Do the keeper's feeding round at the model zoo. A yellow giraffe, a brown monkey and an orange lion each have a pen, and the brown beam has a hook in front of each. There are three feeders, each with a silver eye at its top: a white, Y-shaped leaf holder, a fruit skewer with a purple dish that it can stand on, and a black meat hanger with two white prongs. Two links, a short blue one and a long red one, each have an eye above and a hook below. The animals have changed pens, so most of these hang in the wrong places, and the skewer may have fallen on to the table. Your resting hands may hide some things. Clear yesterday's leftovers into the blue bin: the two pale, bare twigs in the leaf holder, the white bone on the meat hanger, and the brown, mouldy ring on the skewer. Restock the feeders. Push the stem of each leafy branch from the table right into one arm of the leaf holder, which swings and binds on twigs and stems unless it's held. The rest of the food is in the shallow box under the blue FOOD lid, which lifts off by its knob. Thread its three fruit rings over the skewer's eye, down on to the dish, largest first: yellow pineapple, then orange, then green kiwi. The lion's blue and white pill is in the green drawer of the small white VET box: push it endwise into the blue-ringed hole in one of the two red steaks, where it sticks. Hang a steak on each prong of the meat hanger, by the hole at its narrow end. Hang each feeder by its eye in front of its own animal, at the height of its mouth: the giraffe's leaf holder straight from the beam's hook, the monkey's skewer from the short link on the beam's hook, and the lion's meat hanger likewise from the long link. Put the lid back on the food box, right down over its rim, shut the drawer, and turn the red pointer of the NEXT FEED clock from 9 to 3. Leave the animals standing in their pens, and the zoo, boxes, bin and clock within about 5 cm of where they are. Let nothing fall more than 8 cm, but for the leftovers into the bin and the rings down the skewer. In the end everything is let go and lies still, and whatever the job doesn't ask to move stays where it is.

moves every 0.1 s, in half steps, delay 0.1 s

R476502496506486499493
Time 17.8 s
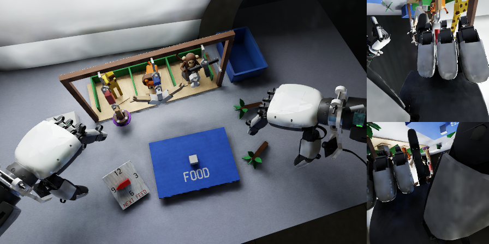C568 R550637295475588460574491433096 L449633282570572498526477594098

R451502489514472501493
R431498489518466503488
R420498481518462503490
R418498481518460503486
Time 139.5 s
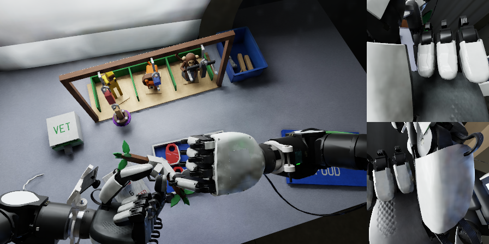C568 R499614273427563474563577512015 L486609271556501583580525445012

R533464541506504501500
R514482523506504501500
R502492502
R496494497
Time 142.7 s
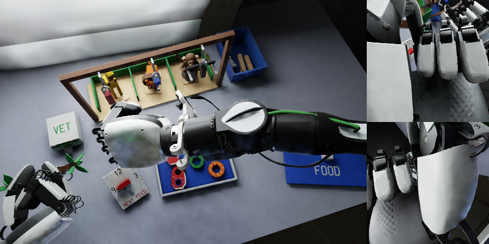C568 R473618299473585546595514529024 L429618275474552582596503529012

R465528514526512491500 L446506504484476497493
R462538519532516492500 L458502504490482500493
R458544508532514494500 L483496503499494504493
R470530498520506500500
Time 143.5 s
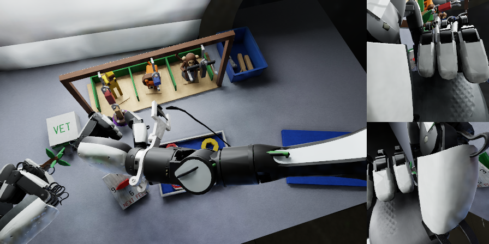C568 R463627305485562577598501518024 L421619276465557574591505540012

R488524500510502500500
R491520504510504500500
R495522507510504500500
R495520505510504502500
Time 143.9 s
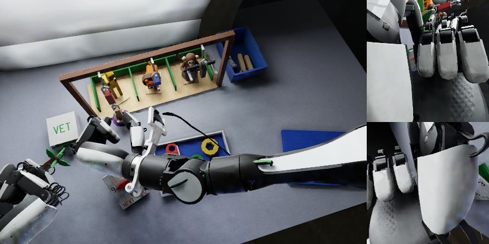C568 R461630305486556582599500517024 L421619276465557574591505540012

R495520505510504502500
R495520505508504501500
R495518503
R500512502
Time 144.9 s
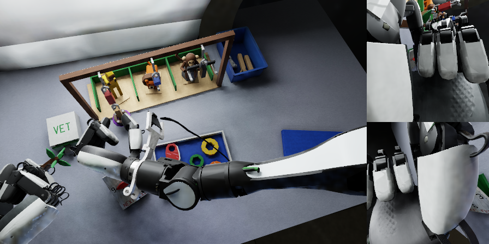C568 R460633306487551585599500515024 L421619276465557574591505540012

hold
hold
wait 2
R498506512
R496512522
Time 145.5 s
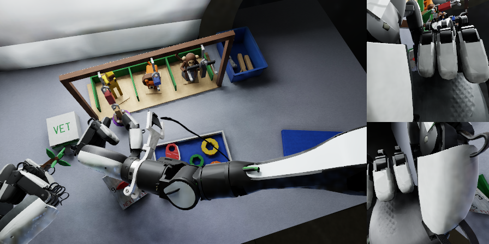C568 R460633307487552585599501514024 L421619276465557574591505540012

R497514528
R498514524
R497512518
R497510514
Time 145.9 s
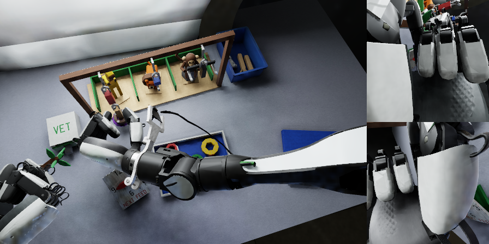C568 R459636312487551585599501514024 L421619276465557574591505540012

R497508514
R497508514
R498504510
R499504506
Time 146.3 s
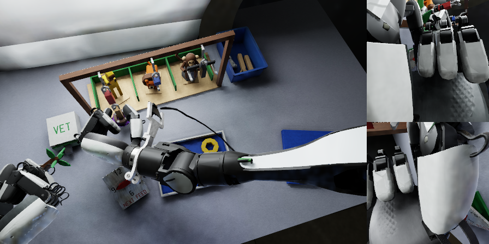C568 R459637314488551585599501514024 L421619276465557574591505540012

R497504506
R497504504500500498474
R500502502502500498474
R498500498500498500485
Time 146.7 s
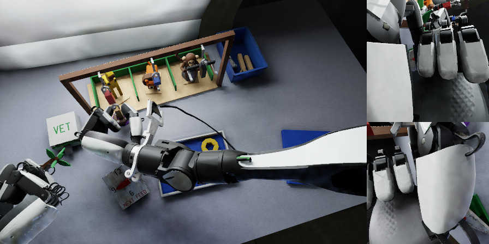C568 R459637315488551585599500514012 L421619276465557574591505540012

R498500498500498500492
R500502500500500498492
R500502500500500498492
hold
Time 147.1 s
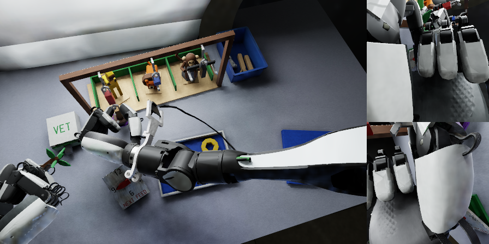C568 R459637315488550586599500515012 L421619276465557574591505540012

hold
hold
hold
R500490500
R500480500
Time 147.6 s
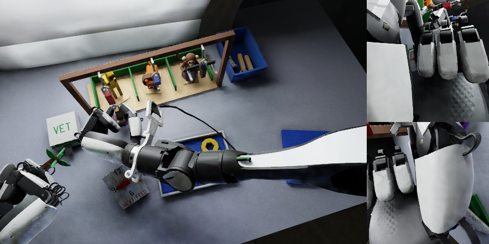C568 R459637315488550586599499515012 L421619276465557574591505540012

R504476491
R506468481501500504492
R513472462
R520478445
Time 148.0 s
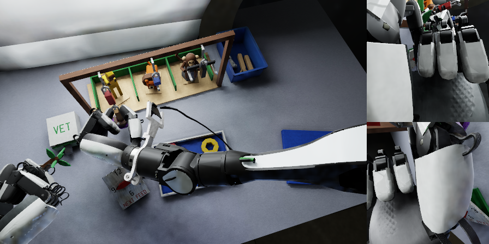C568 R460633311488550586599499514012 L421619276465557574591505540012

R537476454493498493492
R555472470487494483492
R570464505488496486492
R576458530492498488492
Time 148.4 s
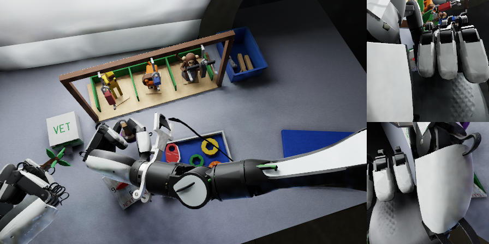C568 R468630303489557581598492519012 L421619276465557574591505540012

R580466539494498487492
R557478531495502493492
R556484525496500497492
R563488520496496497492
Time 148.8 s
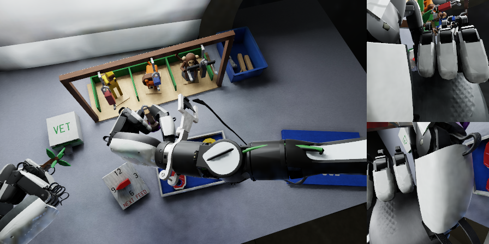C568 R480627309493561579597486519012 L421619276465557574591505540012

R576490518495494495492
R561490524
R565492522
R570498515502500502492
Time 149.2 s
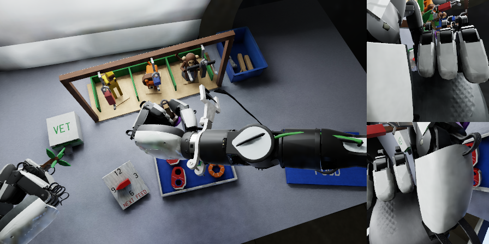C568 R491625313493563578596484522012 L421619276465557574591505540012

R579502511497498506492
R565508512495504505492
R573510514497508504492
R576508508501504504492
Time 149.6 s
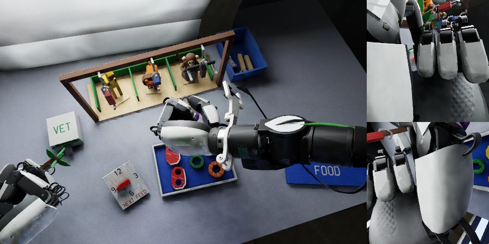C568 R501626314490563577596486524012 L421619276465557574591505540012

R581512501499504506492
R562510504
R563510502502506502492
R566508494505504507492
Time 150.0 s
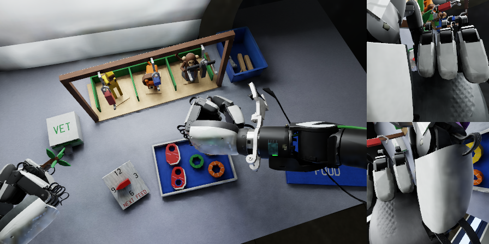C568 R514627315489560579597490521012 L421619276465557574591505540012

R578516488502504509492
R560514493
R559514491502508502492
R565510488507510505492
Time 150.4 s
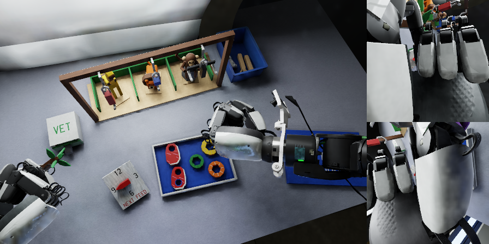C568 R525629314488557581598494519012 L421619276465557574591505540012

R575518479505510507492
R554516484502506502492
R542522483504506503492
R539524487509508506492
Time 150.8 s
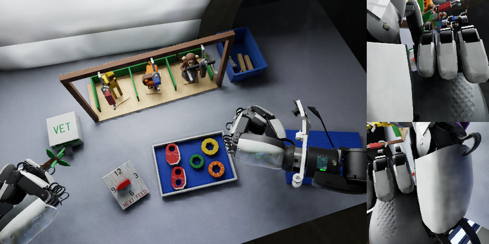C568 R536631311491553584599497513012 L421619276465557574591505540012

R538532483505508505492
R528532483501506504492
R512528490
R503526496
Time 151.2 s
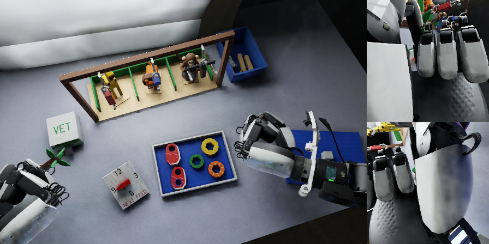C568 R542636309493550586600500508012 L421619276465557574591505540012

R500524498
R500520498
R500518498
R500516500
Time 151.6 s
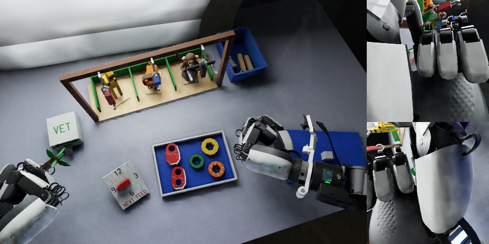C568 R542639309493550586600500508012 L421619276465557574591505540012

R500516500
R500514500
R500508500
hold
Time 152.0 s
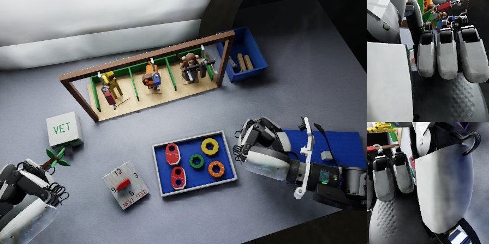C568 R542642309493550586600500508012 L421619276465557574591505540012

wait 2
R500502500
R500506500
R500508500
R500508500
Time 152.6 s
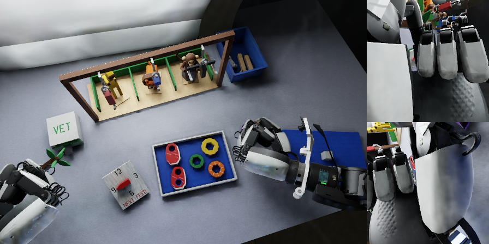C568 R542643309493550586600500508012 L421619276465557574591505540012

R500508498
R500508498
R500508500
R500510500
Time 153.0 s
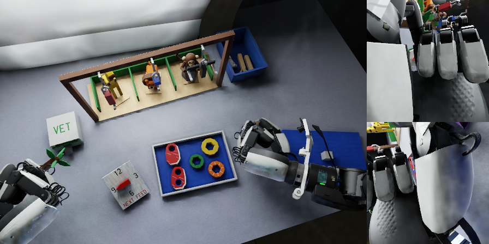C568 R542643309492550587600501508012 L421619276465557574591505540012

R500512498
R500500500
R500500500500500500492
hold
